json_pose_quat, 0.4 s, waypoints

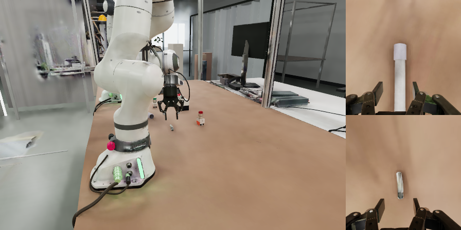R 240 -178 61, -4 -31 -95, 99 -14 0, 56. L 125 97 80, 12 -28 -95, -91 -41 1, 58. Camera -50 -1213 454, 26 91 -33, 96 -28 -1
{"right": {"position": [0.240, -0.178, 0.061], "rotation": [0.106, 0.745, 0.648, -0.119], "gripper": 0.056}, "left": {"position": [0.125, 0.097, 0.080], "rotation": [0.088, 0.829, -0.538, 0.127], "gripper": 0.058}}

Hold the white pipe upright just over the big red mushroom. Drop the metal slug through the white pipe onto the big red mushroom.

{"left": {"position": [0.125, 0.100, 0.080], "rotation": [0.084, 0.828, -0.539, 0.129]}}
